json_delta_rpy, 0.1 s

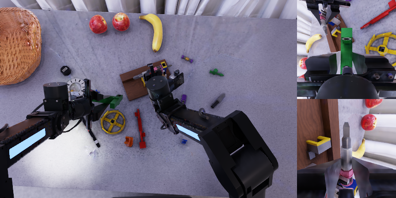R 499 -20 86, 85 18 -50, 47 16 87, 18. L 399 133 89, 44 -64 -63, -77 10 -63, 26. Camera 156 -5 766, 34 -1 -94, -3 -100 0

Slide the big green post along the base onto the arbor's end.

{"right": {"grip": 0.03}, "left": {"position": {"x": 0.4, "y": -1.9, "z": 1.1}, "rotation": {"roll": 2.7, "pitch": -4.7, "yaw": -5.0}, "grip": 0.15}}
